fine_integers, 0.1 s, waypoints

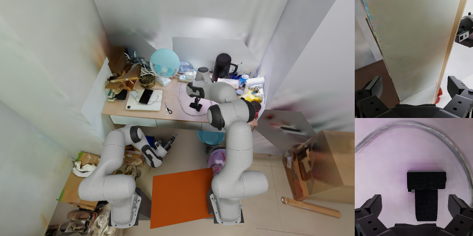R 701 -199 72, 1 0 -100, -88 48 0, 85. L 512 -13 -126, 64 -69 35, -46 2 89, 85. Camera -191 -37 1215, 54 1 -84, -2 -100 -2
70136,-19878,7249,-15955,26967,-14,8495,51227,-1318,-12647,12418,2701,9324,8499

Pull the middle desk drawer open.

70098,-19885,7235,-16087,26992,-11,8495,51834,-1764,-13695,11933,3323,9397,8500
